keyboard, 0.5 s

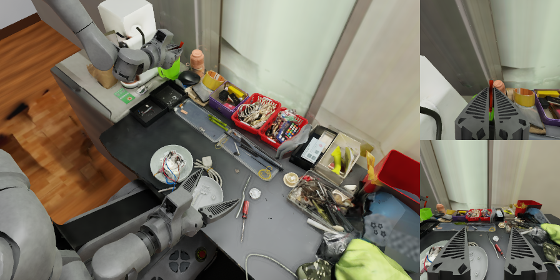R 27 715 331, 63 37 68, 74 -2 -67, 119. L -120 743 930, 36 48 80, 82 26 -52, 10. Camera 955, 1 83 56, 100 -1 0

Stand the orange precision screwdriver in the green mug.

R> x1 L> a39 r5 w51 i4 q15 l13 x10
